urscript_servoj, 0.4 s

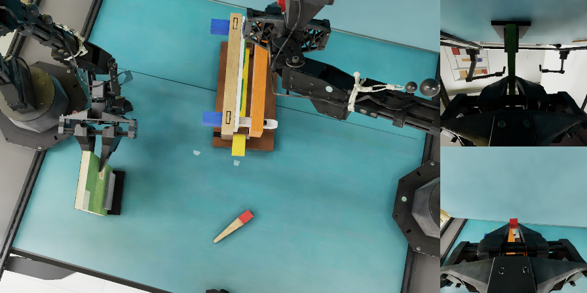R joints -12 13 5 -65 58 102, 259 -18 242, 84 22 -49, 18 -98 -13, 18. L joints 30 5 67 -68 81 -17, -110 268 113, -95 -19 -26, 20 -98 -1, 15. Camera -206 -21 979, 23 6 -97, 26 -97 0
servoj([-0.2081, 0.2229, 0.0911, -1.1365, 1.0094, 1.7772]) # right
rq_move(183) # right
servoj([0.5226, 0.0889, 1.1711, -1.1882, 1.4127, -0.2965]) # left
rq_move(196) # left

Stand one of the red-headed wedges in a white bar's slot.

servoj([-0.2091, 0.2305, 0.0985, -1.1394, 1.0039, 1.7820]) # right
rq_move(255) # right
rq_move(255) # left
